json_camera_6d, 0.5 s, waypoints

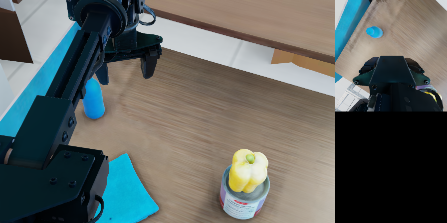R -59 -57 589, -5 57 82, 97 -17 18, 49. Camera 572, 0 -64 -77
{"arm": {"position": [-0.059, -0.057, 0.589], "rotation": [-0.241, -0.804, 0.543, 0.969, -0.168, 0.180], "gripper": 0.049}}

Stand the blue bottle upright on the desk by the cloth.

{"arm": {"position": [-0.130, -0.079, 0.640], "rotation": [-0.364, -0.718, 0.594, 0.931, -0.275, 0.238], "gripper": 0.050}}
